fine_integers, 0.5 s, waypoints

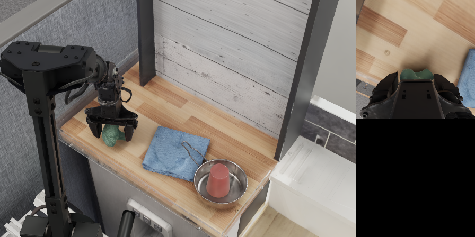R 241 144 27, 0 0 -100, 51 -86 0, 54. Camera -163 -340 771, 51 41 -75, 62 -78 0
24066,14437,2659,-30268,-8324,-65,5375

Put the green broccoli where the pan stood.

24066,14602,2862,-30246,-8385,-181,0
